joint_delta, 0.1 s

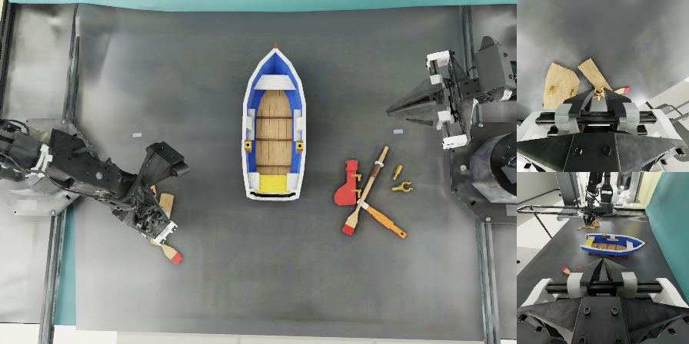R joints -59 -36 72 87 60 -123, 72 -212 175, -13 93 -34, 99 14 2, 2. L joints -16 -4 56 -24 31 -47, -113 229 20, -26 -11 -96, -58 -77 24, 19. Camera -149 -8 816, 18 3 -98, 2 -100 -3

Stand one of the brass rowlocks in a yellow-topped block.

R500500500500500500501 L500494498505507494481
